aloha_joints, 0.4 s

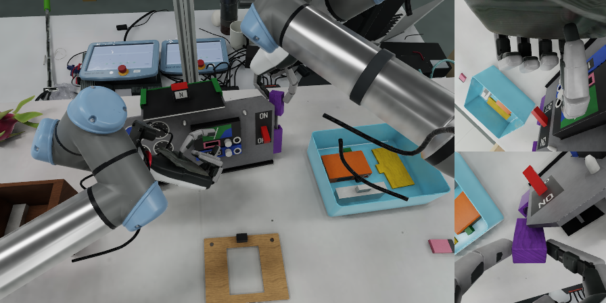R joints 65 -18 46 -224 -127 217, 757 -214 199, -19 -17 -97, 49 83 -25, 36, tips -6 78 237, -4 136 227, -24 81 150, -42 83 144, -64 89 139. L joints -42 -147 -80 39 128 267, 647 -39 156, 75 -65 -14, -39 -26 -88, 32, tips 5 87 231, 2 142 223, 19 91 151, 38 92 152, 53 88 141. Camera 216 -44 794, 53 -4 -85, -6 -100 1
[-0.726, -2.558, -1.397, 0.674, 2.238, 4.662, 0.34, 0.005, 0.087, 0.231, 0.002, 0.142, 0.223, 0.019, 0.091, 0.151, 0.038, 0.092, 0.152, 0.053, 0.088, 0.141, 1.134, -0.315, 0.808, -3.909, -2.218, 3.783, 0.35, -0.006, 0.078, 0.237, -0.004, 0.136, 0.227, -0.024, 0.081, 0.150, -0.042, 0.083, 0.144, -0.064, 0.089, 0.139]

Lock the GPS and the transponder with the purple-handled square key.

[-0.726, -2.558, -1.397, 0.674, 2.238, 4.662, 0.42, 0.005, 0.087, 0.231, 0.002, 0.141, 0.223, 0.018, 0.091, 0.151, 0.038, 0.092, 0.152, 0.053, 0.088, 0.140, 1.139, -0.306, 0.799, -3.912, -2.223, 3.781, 0.00, -0.006, 0.078, 0.237, -0.004, 0.136, 0.227, -0.024, 0.081, 0.150, -0.042, 0.083, 0.144, -0.064, 0.089, 0.139]
